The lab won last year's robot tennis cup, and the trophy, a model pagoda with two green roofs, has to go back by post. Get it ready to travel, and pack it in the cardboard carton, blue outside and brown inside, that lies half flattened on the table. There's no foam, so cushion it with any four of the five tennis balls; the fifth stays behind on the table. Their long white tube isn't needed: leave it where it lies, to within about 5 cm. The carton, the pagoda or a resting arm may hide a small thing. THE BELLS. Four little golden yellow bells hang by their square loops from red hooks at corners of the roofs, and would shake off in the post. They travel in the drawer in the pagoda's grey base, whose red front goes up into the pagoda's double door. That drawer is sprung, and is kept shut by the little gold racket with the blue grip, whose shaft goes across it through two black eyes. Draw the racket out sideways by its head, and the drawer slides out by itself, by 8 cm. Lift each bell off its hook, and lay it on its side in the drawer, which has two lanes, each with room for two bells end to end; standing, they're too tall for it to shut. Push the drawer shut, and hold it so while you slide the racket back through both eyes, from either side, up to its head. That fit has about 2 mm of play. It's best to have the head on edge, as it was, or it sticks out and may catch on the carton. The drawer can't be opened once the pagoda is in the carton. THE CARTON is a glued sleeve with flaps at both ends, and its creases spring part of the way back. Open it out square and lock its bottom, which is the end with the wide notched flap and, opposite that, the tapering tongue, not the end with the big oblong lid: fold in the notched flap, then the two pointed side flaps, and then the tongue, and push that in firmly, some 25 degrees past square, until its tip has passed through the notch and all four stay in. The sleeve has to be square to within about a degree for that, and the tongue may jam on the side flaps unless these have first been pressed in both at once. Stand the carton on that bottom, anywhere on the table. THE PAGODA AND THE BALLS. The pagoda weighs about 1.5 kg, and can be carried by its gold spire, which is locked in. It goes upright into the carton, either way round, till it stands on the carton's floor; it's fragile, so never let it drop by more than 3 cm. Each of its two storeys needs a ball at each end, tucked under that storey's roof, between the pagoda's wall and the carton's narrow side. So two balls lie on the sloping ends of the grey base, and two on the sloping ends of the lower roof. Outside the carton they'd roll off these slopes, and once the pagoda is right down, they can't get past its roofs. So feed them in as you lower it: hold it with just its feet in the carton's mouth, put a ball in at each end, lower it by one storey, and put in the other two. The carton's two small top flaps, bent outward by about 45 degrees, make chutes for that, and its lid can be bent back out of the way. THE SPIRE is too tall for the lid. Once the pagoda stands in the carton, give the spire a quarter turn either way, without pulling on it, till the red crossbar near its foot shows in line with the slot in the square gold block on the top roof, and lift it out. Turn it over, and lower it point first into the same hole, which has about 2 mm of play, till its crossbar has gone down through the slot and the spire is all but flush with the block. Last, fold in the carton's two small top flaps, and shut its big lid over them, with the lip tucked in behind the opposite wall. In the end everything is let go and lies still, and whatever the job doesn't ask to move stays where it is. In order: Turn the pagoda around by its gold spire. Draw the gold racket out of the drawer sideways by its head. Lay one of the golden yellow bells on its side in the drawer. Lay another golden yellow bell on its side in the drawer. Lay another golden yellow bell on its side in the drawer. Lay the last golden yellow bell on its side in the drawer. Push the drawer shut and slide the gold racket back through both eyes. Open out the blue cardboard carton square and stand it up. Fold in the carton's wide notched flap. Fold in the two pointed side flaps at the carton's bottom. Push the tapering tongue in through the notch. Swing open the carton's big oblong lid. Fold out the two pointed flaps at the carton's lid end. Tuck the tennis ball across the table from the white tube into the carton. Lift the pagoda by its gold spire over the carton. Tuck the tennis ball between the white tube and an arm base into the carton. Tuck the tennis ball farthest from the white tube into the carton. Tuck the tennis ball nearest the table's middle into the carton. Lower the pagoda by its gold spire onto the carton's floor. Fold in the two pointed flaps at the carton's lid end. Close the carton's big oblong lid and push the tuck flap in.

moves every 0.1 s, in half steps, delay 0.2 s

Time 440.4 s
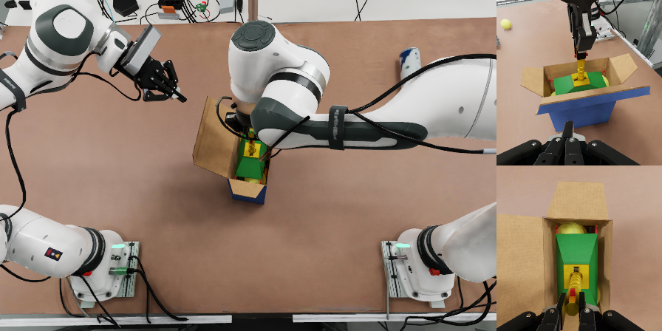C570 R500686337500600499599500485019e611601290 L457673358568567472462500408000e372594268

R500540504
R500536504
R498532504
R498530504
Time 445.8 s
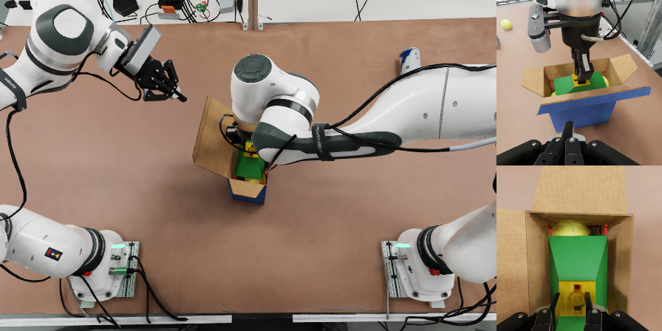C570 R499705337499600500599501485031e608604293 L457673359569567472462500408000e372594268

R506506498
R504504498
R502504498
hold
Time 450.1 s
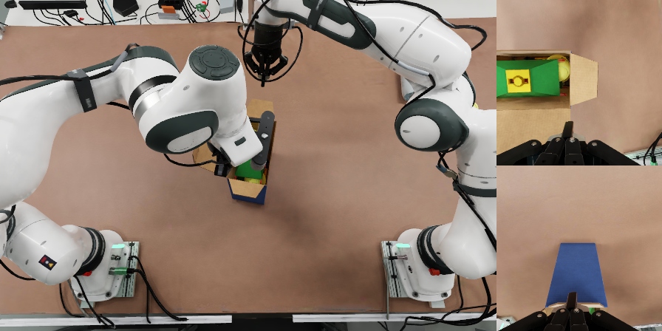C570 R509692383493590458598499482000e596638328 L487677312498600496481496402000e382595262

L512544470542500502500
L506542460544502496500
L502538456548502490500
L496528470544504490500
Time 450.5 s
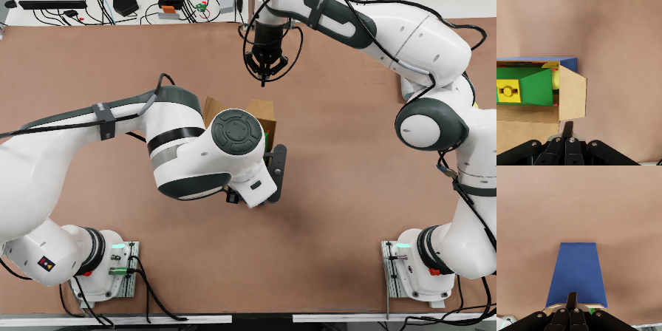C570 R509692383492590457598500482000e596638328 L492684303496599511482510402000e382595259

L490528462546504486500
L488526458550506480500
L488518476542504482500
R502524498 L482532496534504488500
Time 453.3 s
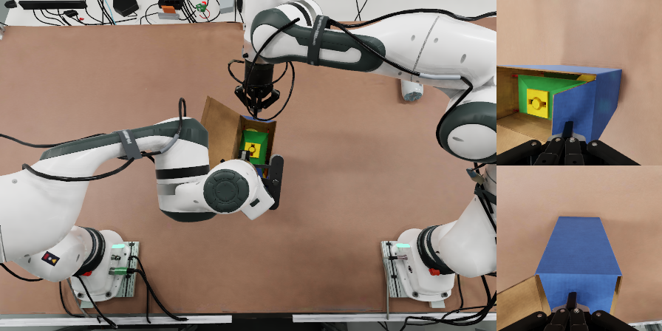C570 R503697358494591459599500485000e604619316 L496696316507591540488541409000e384596257

R508512476498506502500 L514516528506510502500
R510508480498506502500 L514512522506510502500
R510504482498506500500 L512508518506508502500
R512502484498506500500 L512506516504508502500
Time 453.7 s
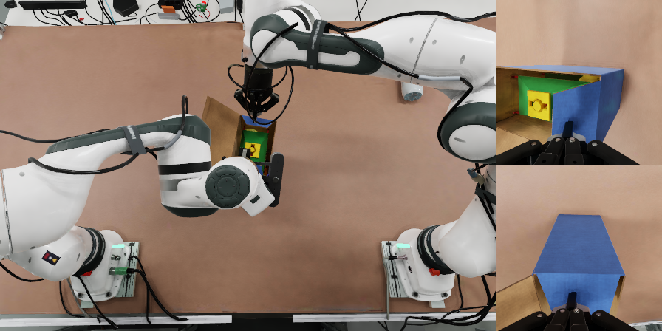C570 R503699356494591459599500485000e604618316 L496698318507591540487540409000e385596259

R510502486498506500500 L512504514504508500500
R510502488498506500500 L512504514504508500500
R510502488 L510504512504506500500
R510504492 L508504508
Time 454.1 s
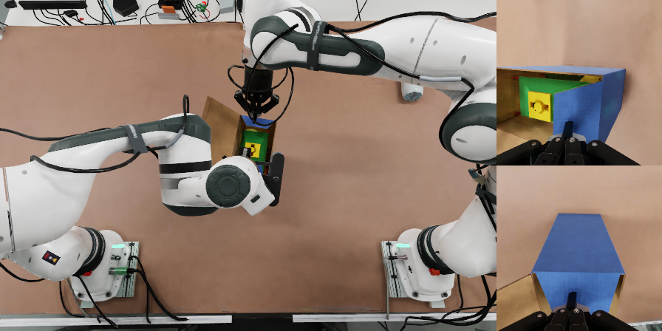C570 R503699356494591459599500484000e604618315 L497698319507591540486541410000e386596259

R508504494 L506504502
R504504498 L504500500
hold
hold
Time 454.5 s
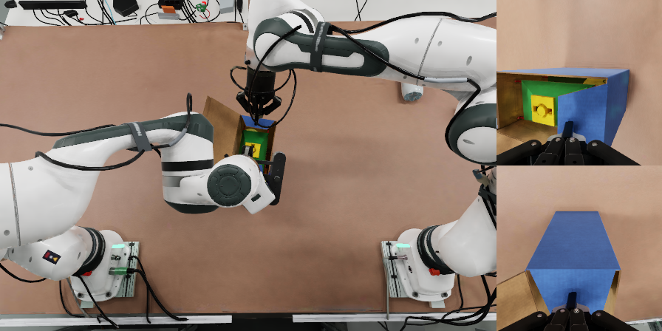C570 R504699354493591459598500482000e605616314 L498699320508591541484542411000e386596261

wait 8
R500470518 L494468482
R502440534 L492438466
R506416544498500500500 L486414452500498500500
R508406550498502500500 L474400446498496502500
R512430528498514494500 L460416464492486498500
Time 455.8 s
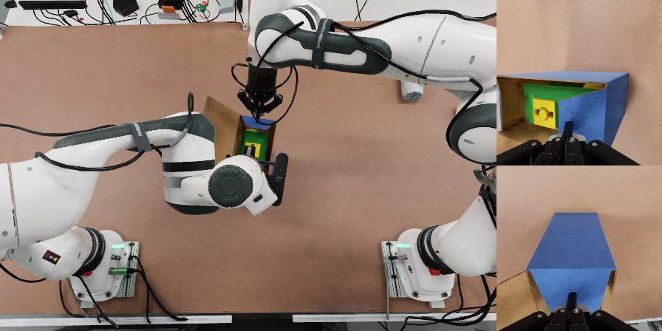C570 R505696356493591459598499482000e606616314 L500696319509591541484542411000e386596260

R516460504498526488500 L450440486484476496500
R522488478496538484500 L444470506476466492500
R532498460496544480500 L444488518472462490500
R544504452498546478500 L446494520468458488500
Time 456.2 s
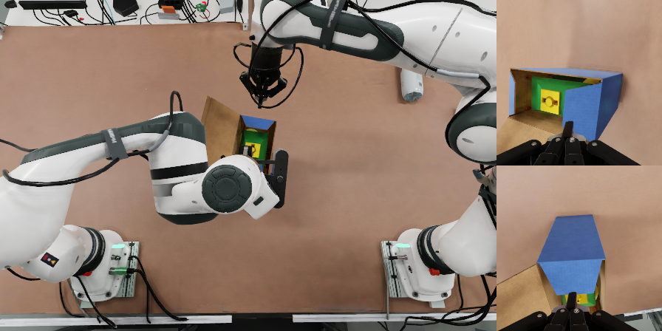C570 R506685360492591459597497474000e606615314 L497685315507592540493540409000e382596254

R550504450500548478500 L446492520468456486500
R554504450502550478500 L446482518468454484500
R556504450502550478500 L446474518470454484500
R556506450502550478500 L446464518470454482500
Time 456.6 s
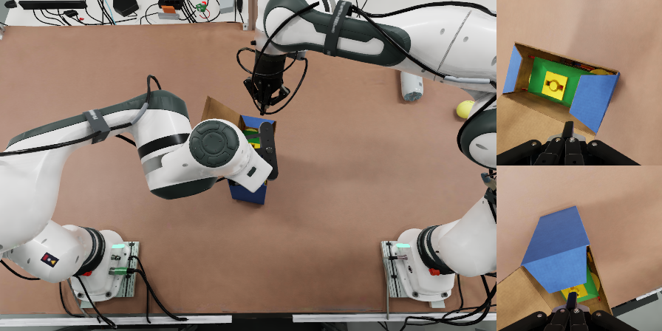C570 R509686354491590458587487453000e609611309 L491685320506596528513527405000e380596254

R554508450502550478500 L446458516470454482500
R552508452502552480500 L448452516470454480500
R550508454502552480500 L450448516470454480500
R550508454502552482500 L452446514470454480500
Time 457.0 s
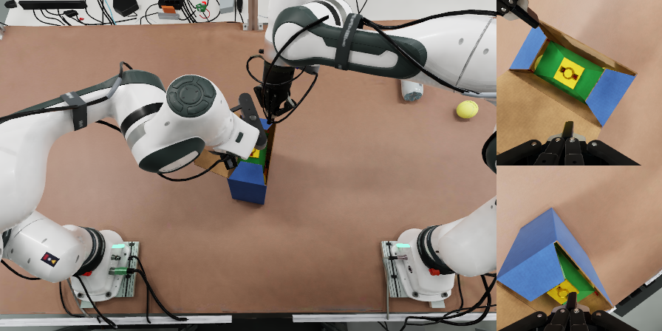C570 R514687347491591459571477434000e613605301 L485682326509598516536512407000e378596254

R550508454502552482500 L454444514470454478500
R550508456502552482500 L456446512470454476500
R550508456502550482500 L458446512468456476500
R548506456502550484500 L458452512468456474500
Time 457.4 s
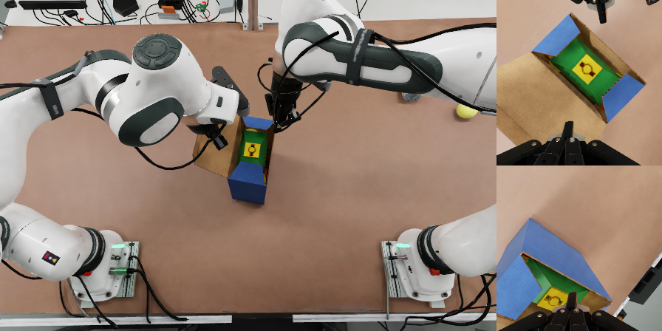C570 R518688341489591461549471418000e617600293 L479676332516599507556497418000e376596253

R548506456502552484500 L458456512468458474500
R546506458502552484500 L458466512470458472500
R548506458502552484500 L458474510470458472500
R538504470502536488500 L456492506470456472500
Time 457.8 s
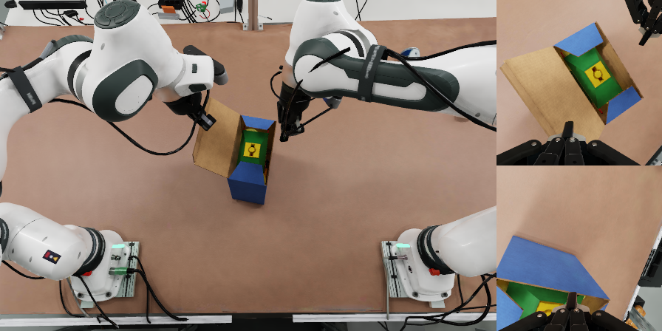C570 R523689335487592462524466409000e621597285 L473670338525597498572480433000e374596252

R530502482502522494500 L454506502470456470500
R520502492504510498500 L450532498470458470500
R514502498502506498500 L448550498472458468500
R510502500 L452566498476460470500
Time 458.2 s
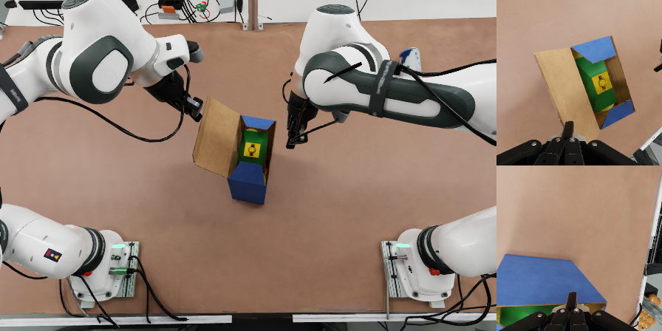C570 R527689330486592464507465407000e624596278 L467670343537592491580463453000e372596252

R510500500 L456576496480462470500
R508500500 L462572494484468474500
R506498498 L490558488490476476500
R502498496 L514542484494482480500
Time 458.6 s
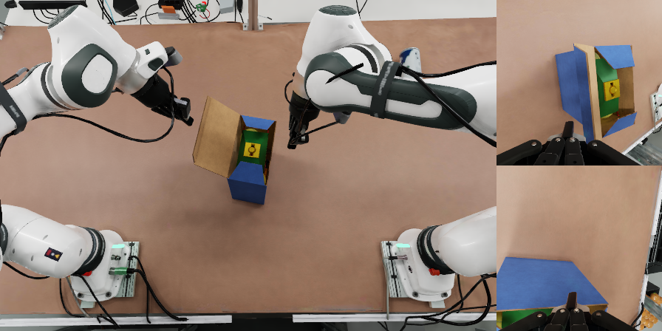C570 R528690330486592465505465407000e624595277 L460681346549587488583450476000e371596252

R500498496 L546508478500488482500
L566482474504492486500
L582464470508492488500
L586452470508490490500
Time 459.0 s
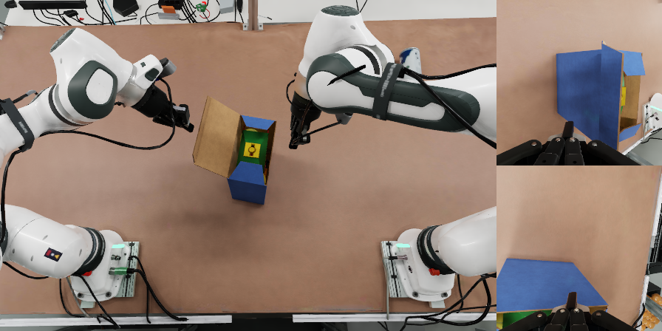C570 R528690330486593465504466406000e624595276 L460688345555583490582444485000e370596252

L588446468510488490500
L586442468510488488500
L586448466512486488500
L586458464514484488500
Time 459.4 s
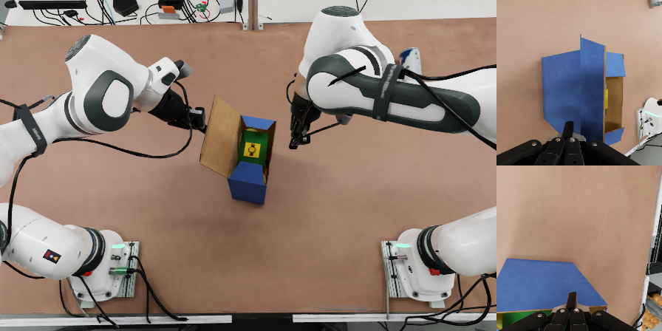C570 R528690330486593466504466406000e624595276 L472685342556583495582444484000e371597251

L586474464514484488500
L584486462514484488500
L578508464512486488500
L574528468510486488500
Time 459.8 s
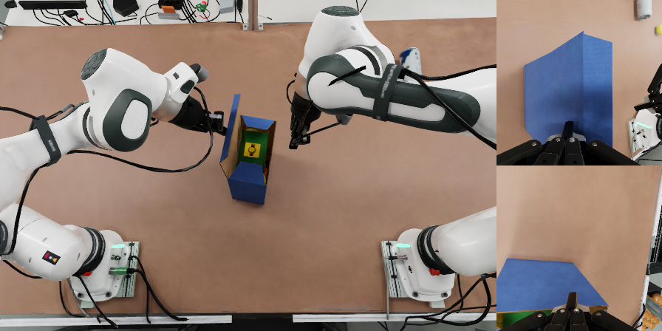C570 R528690330486593466504466406000e624595276 L485680338557582506581444484000e372597249

L550532478504488490500
L540544486500492494500
L534546492498494494500
L534546494496494494500
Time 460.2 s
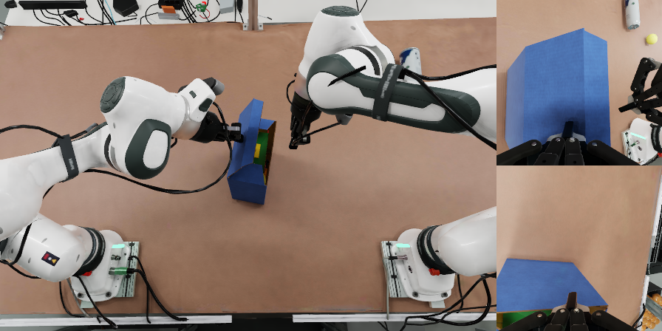C570 R528690330486593466504466406000e624595276 L495682334559579515580443483000e375597249

L528536494496494494500
L522536496496496496500
L518530496496496494500
L516528496496496494500
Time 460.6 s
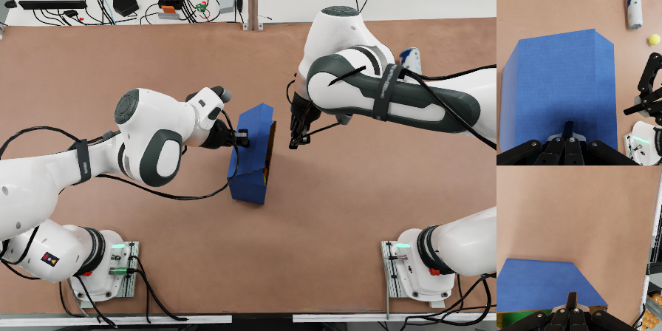C570 R528690330486593466504466406000e624595276 L499688333559579516581443484000e378596253

L514524496496498494500
L510524498
L506526498
L506528498
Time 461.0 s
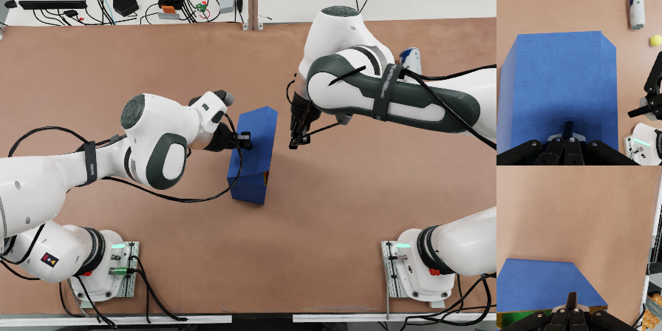C570 R528690330486593466504466406000e624595276 L500691333559579516580442486000e379596256

L504530498
L502526498
L502522498
L500518498
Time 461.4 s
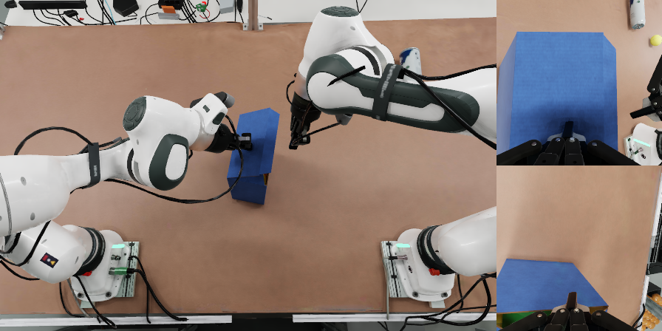C570 R528690330486593465504466406000e624595276 L501693333560578516580442486000e380595258

L500516498
L500514498
L500514498
L500514498
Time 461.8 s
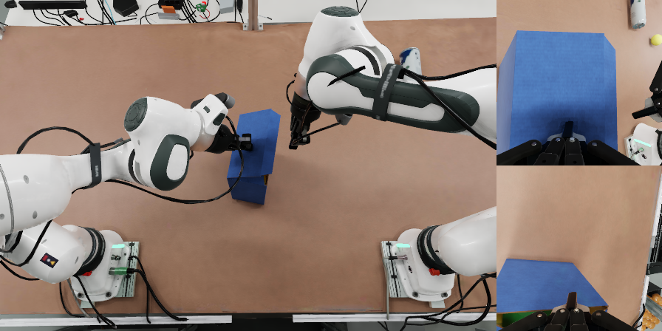C570 R528690330486593465504466406000e624595276 L501693333560578516580442486000e381595259

L498512498
L498508500
L496504500
hold
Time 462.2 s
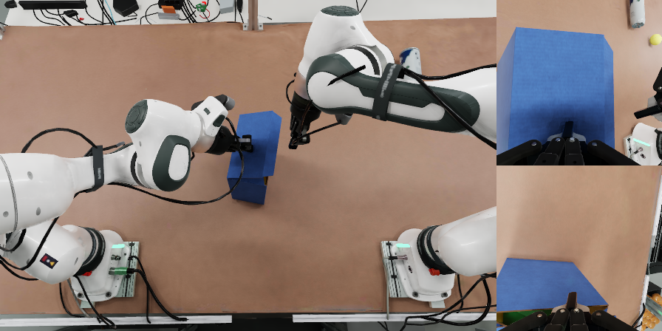C570 R528690330486593465504466406000e624595276 L501695333561578515579441486000e381595260

L498496502
L498496502
L498496502
L498496502
L498496502
L498496500
L498496500
L498496500
R484504502
R466508504 L498498500
R460514506502498500500
R460520508 L500498500
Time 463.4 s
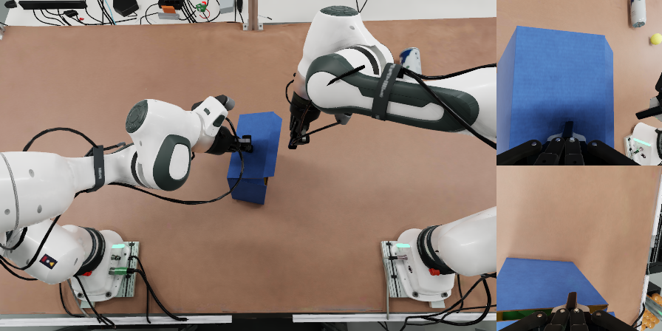C570 R527690330486593465505466406000e624595277 L501696333561578515579441486000e381595260

R472526508 L500498500
R484526510
R490526512502504496500
R492524512504504494500
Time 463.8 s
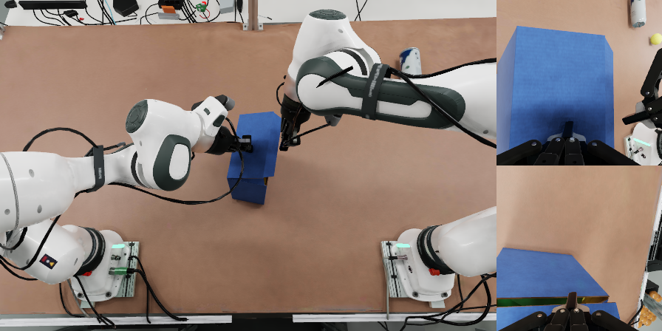C570 R522692330485592464507465407000e622596280 L501696333561578515579441486000e381595260

R490522512504502494500
R486520512506502494500
R488518512506502494500
R484518514506502496500 L500500500
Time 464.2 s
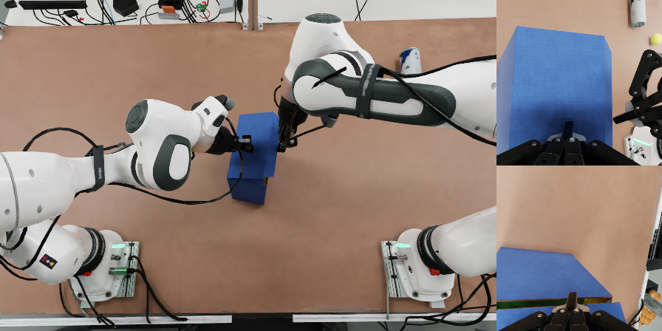C570 R521694330485592463507464407000e621597283 L501696333561578515579441486000e381595260

R484518514506502494500
R486516516508502494500
R486516516508504494500
R484516516508504494500 L500502500
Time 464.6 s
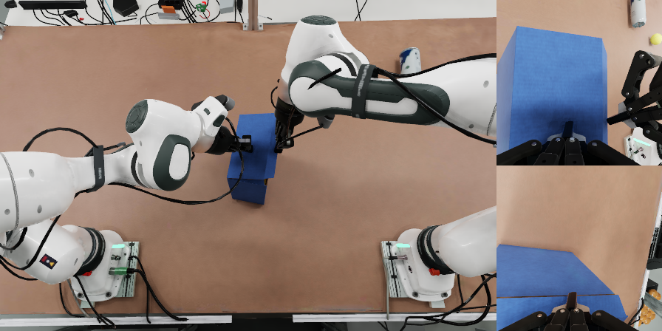C570 R518696330485591462508463407000e620597284 L501696333561578515579441486000e381595260

R488514516506502494500
R490512514506502494500
R494512514506502494500
R496510514508502494500
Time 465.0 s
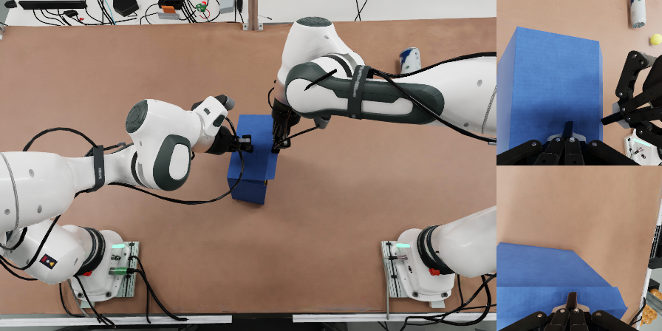C570 R517697330485592463507463407000e619598286 L501696333561578515579441486000e381595260

R498508514508502494500
R498508512508502494500
R498508512506502496500
R498506508
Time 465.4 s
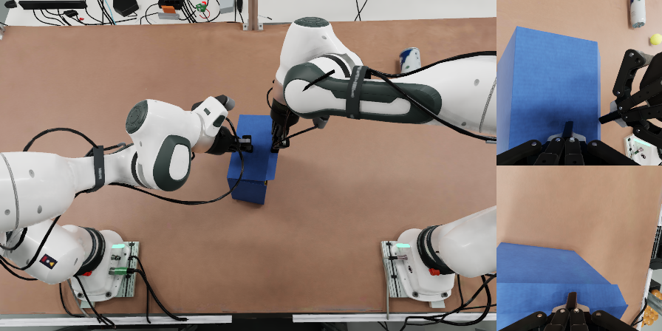C570 R516697331486592464507464407000e618598287 L501696333561578515579441486000e382595260

R498504508
hold
hold
R506500498
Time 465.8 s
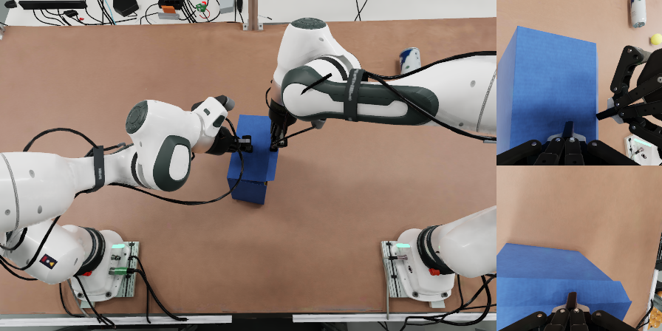C570 R515698332486593466506466406000e618598287 L501696333561578515579441486000e382595260

R506500496
R506500496
R506500496
R506500496
R506500496
R506500496
R512488494
R518478494
R524468494
R530460494
R538462496
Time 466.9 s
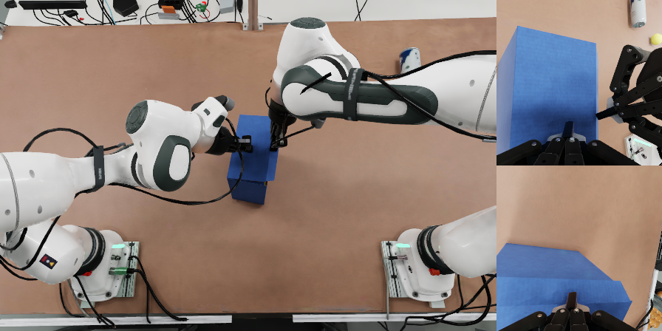C570 R516698332487593465506466406000e618598287 L501696333561578515579441486000e382595260

R542468496
R538478496
R536490494
R532498490
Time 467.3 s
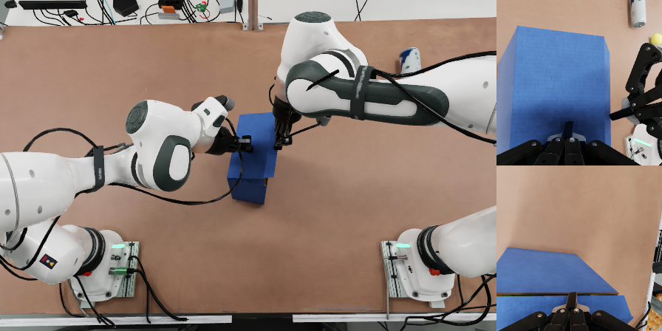C570 R519694332488593466505466406000e619597285 L501696333561578515579441486000e382595260

R530498490
R524502492498500506500
R518504494498500508500
R512508494498500508500
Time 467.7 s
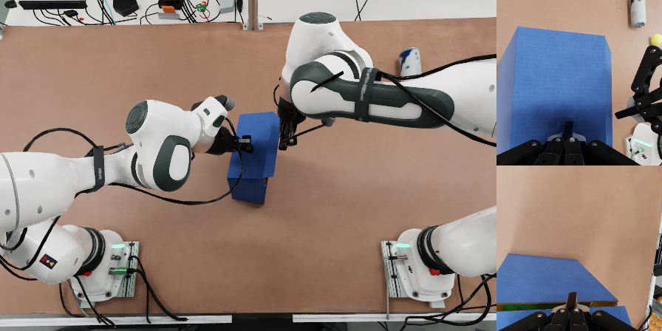C570 R522694331490594466504467406000e620597283 L501696333561578515579441486000e382595260

R508504496498500508500
R504500496498500510500
R502496498500500510500
R502494498500502510500
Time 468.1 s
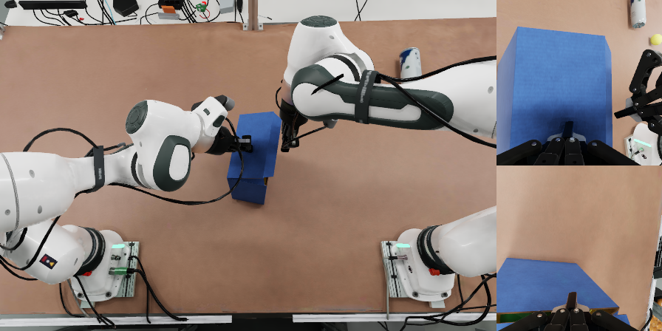C570 R524696331491594466504466406000e621597282 L501696333561578515579441486000e382595260

R502494498498502510500
R502492496498502510500
R504492498500500508500
R504494498
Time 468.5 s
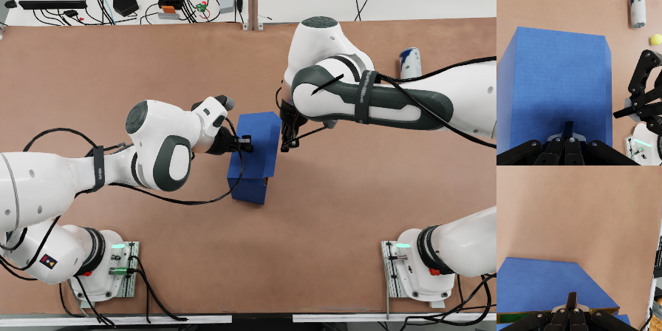C570 R523696331489593466505466406000e621597282 L501696333561578515579441486000e382595260

R504496498
R500498496
hold
hold
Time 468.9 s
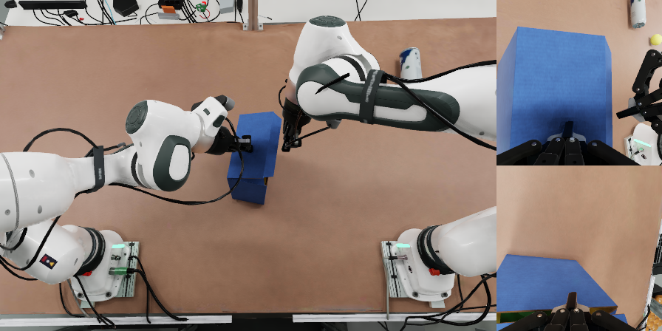C570 R524696331486593466506467406000e622596280 L501696333561578515579441486000e382595260

hold
R496502502
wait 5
R488504502
R480506504
R476508504
R474508504
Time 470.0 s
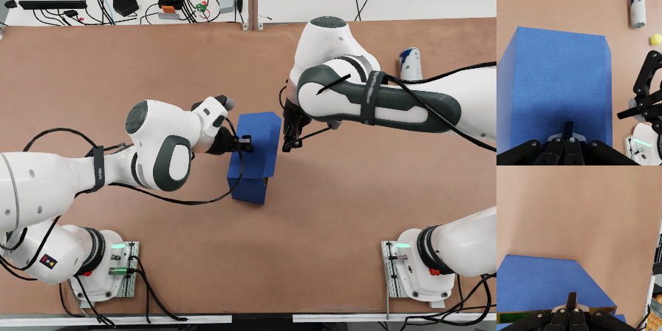C570 R524696331486593466505467406000e622596280 L501696333561578515579441486000e382595260

R474508502
R476510502
R476510504
R476512504
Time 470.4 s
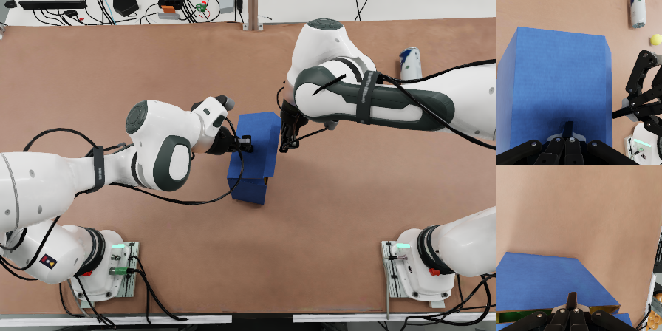C570 R522698331485593466506466406000e621597282 L501696333561578515579441486000e382595260

R476510504
R474510506
R470506508
R464504508
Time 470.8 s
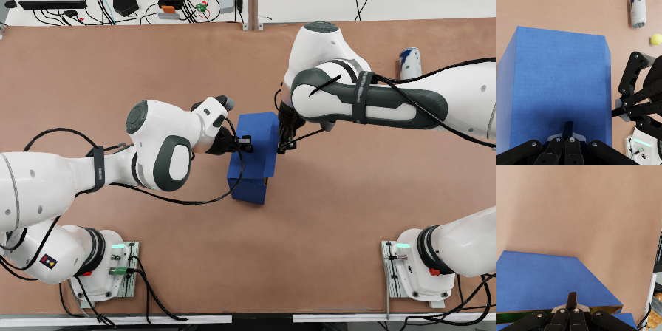C570 R521700331485592465506465406000e620597283 L501696333561578515579441486000e382595260

R462498508
R458494510
R460486510
R460480510
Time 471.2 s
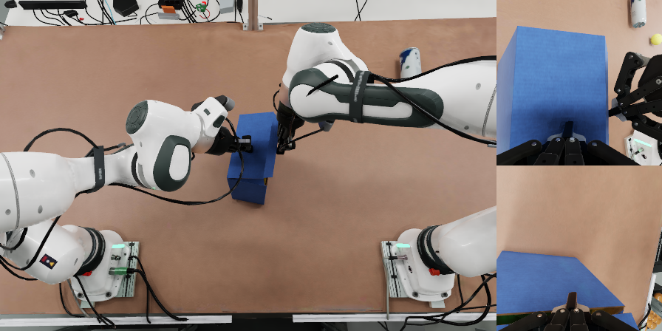C570 R521701331486592464506464407000e619597285 L501696333561578515579441486000e382595260

R462478508
R462478508
R462478508
R462478508
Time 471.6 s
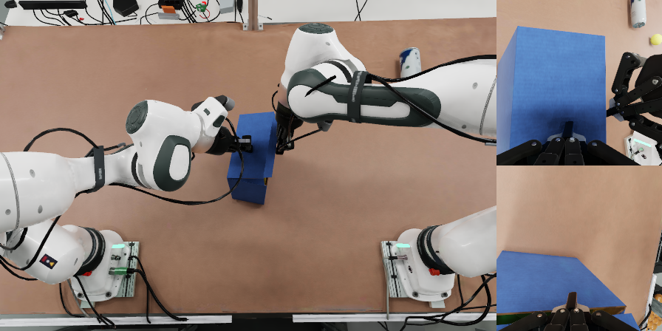C570 R520701331486592464506464407000e619598285 L501696333561578515579441486000e382595260

R464478508
R464478508
R464478508
R464478508
R464478508
R464478508
R464478508
R464478508
R464478508
R500500500500500500500
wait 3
R506494500502500500500
R512488498504502500500
R514480498
R514472498
R512464498
R512462496
R506468494
R502476494
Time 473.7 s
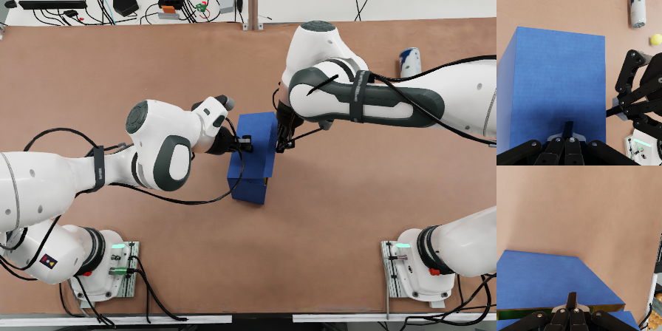C570 R520699332486593465506466406000e620597284 L501696333561578515579441486000e382595260

R496484496
R492490496
R488494498
R484496498
